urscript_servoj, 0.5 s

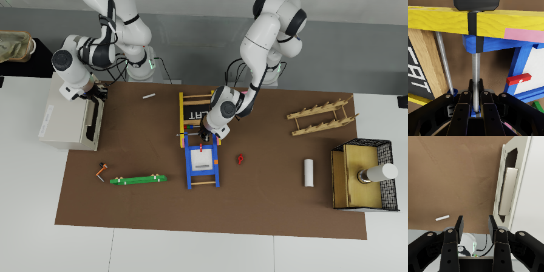R joints -12 -27 1 -128 -1 100 -13, 398 -455 298, 0 -1 -100, 6 -100 1, 42. L joints -42 9 4 -122 -28 141 -110, 483 6 103, 4 -33 -94, 99 11 0, 10. Camera 875 42 1449, -27 -1 -96, -4 100 0
servoj([-0.2032, -0.4776, 0.0184, -2.2400, -0.0179, 1.7449, -0.2217]) # right
rq_move(134) # right
servoj([-0.7313, 0.1535, 0.0720, -2.1240, -0.4866, 2.4536, -1.9237]) # left
rq_move(227) # left

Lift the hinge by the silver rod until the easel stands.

servoj([-0.2032, -0.4776, 0.0184, -2.2400, -0.0168, 1.7449, -0.2217]) # right
servoj([-0.7273, 0.0530, 0.0905, -1.9891, -0.3964, 2.2338, -2.0325]) # left
rq_move(255) # left
